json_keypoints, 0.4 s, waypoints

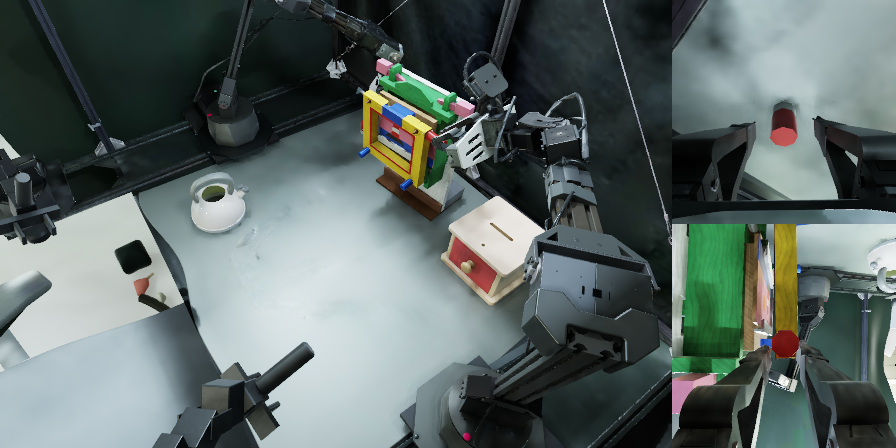R 196 -95 286, -12 88 -47, -99 -15 -3, 18. L 323 282 37, -17 16 -97, -69 -72 0, 46. Camera -311 -529 794, 35 55 -76, 84 -55 -1
{"right": {"points": [210.8, -200.0, 342.1, 215.0, -91.8, 286.8, 177.6, -97.7, 285.5]}, "left": {"points": [343.6, 262.9, 153.1, 299.9, 258.7, 36.7, 345.4, 306.1, 36.5]}}

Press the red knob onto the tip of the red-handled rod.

{"right": {"points": [210.9, -200.1, 342.1, 212.8, -92.2, 287.0, 180.2, -97.4, 285.6]}, "left": {"points": [335.8, 260.5, 136.5, 288.6, 257.1, 21.5, 334.7, 303.1, 19.7]}}
